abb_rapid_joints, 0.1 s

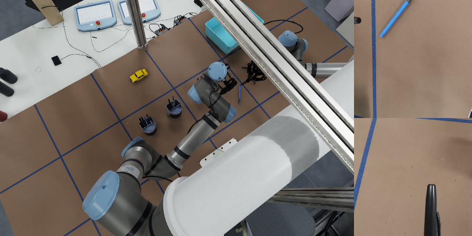R joints 44 -99 117 -41 131 -21, 330 -349 182, -1 47 -89, 100 7 2, 9. L joints -25 -154 -89 -97 -98 98, 427 -182 266, 25 -37 -89, 0 92 -38, 36. Camera 61 329 1361, 25 -17 -95, -56 -83 0
T_ROB_R: MoveAbsJ [44.2,-99.0,116.7,-40.8,131.4,-21.1], vmax, fine, tool0;
T_ROB_R: g_MoveTo 8.7;
T_ROB_L: MoveAbsJ [-24.8,-153.6,-89.0,-97.2,-98.2,97.6], vmax, fine, tool0;
T_ROB_L: g_MoveTo 36.3;

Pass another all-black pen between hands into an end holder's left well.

T_ROB_R: MoveAbsJ [52.6,-91.9,111.9,-29.8,141.2,-10.2], vmax, fine, tool0;
T_ROB_R: g_MoveTo 0.0;
T_ROB_L: MoveAbsJ [-20.0,-151.0,-95.0,-108.2,-91.5,91.6], vmax, fine, tool0;
T_ROB_L: g_MoveTo 35.8;
